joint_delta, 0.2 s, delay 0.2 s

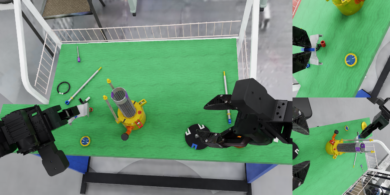R joints -63 -93 81 -125 -57 16 39, 377 -204 224, 22 73 -65, 96 -28 0, 57. L joints -54 64 -87 -131 -54 11 -70, 419 185 106, 47 -1 -88, -39 89 -21, 7. Camera 160 -200 874, 38 19 -91, 10 -98 -16

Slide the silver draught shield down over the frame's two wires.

R500500500500500500500501 L475482576555717509519493
